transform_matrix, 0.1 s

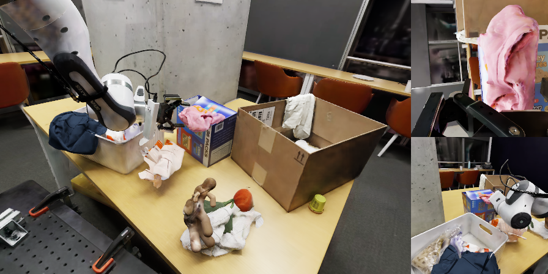R 794 30 238, 82 -54 -21, -17 12 -98, 88. Camera 172 -432 606, 74 44 -51, 54 -84 7
matrix: -0.553 -0.172 0.815 0.794 -0.833 0.120 -0.540 0.030 -0.005 -0.978 -0.210 0.238; gripper: 0.088

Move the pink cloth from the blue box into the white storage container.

matrix: -0.551 -0.178 0.815 0.801 -0.835 0.116 -0.538 0.028 0.001 -0.977 -0.213 0.231
